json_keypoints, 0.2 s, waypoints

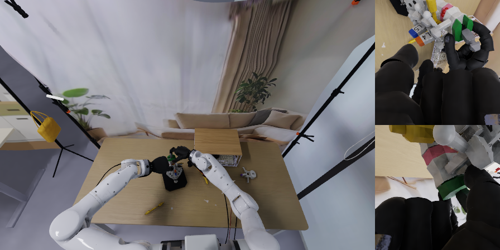R 561 115 263, -24 83 -50, -96 -26 3, 38, tips -5 -120 210, 7 -165 203, -20 -127 106, -7 -125 94, 13 -116 90. L 445 147 319, 2 -24 -97, 50 -84 22, 17, tips -12 141 204, 4 160 197, -19 130 105, -5 128 94, 12 123 87. Camera -52 61 1270, 67 -4 -74, -5 -100 1
{"right": {"points": [590.4, 15.2, 323.0, 589.3, 122.6, 262.1, 533.5, 107.4, 264.0], "thumb": [-5.2, -119.5, 210.2], "index": [7.5, -164.8, 202.9], "middle": [-20.2, -127.4, 106.3], "ring": [-6.6, -125.1, 94.3], "little": [13.5, -116.0, 89.7]}, "left": {"points": [442.6, 175.3, 435.7, 454.4, 131.2, 323.2, 435.8, 162.2, 315.2], "thumb": [-11.6, 140.8, 203.7], "index": [4.2, 159.8, 196.9], "middle": [-19.2, 129.8, 105.3], "ring": [-4.6, 128.4, 93.9], "little": [12.0, 122.6, 87.5]}}

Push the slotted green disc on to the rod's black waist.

{"right": {"points": [590.5, 15.1, 322.9, 582.9, 120.7, 262.2, 540.0, 109.1, 263.7], "thumb": [-5.8, -119.2, 210.4], "index": [7.2, -165.4, 203.2]}, "left": {"points": [442.6, 175.2, 435.9, 455.0, 130.0, 323.7, 435.2, 163.1, 315.2], "thumb": [-11.5, 140.9, 203.7], "index": [4.3, 159.6, 196.8]}}
